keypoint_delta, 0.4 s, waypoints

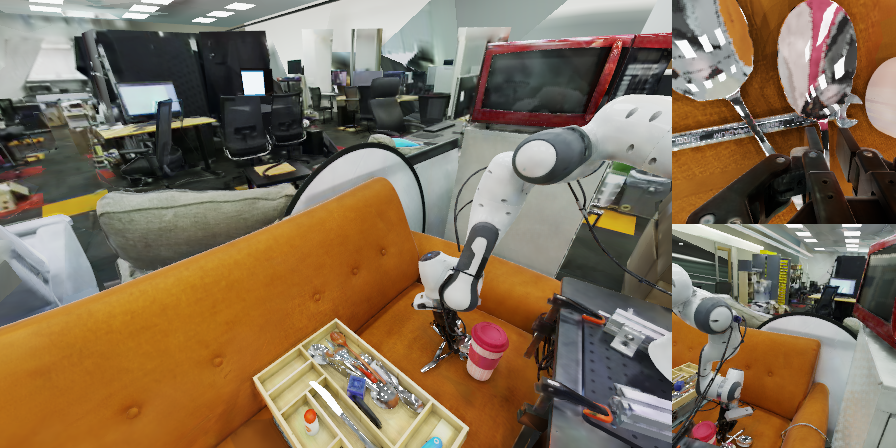R 369 827 583, 27 92 -29, 31 -37 -88, 18. Camera 907, -2 50 87, 100 3 0

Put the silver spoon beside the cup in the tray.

R499504500495502508497501499
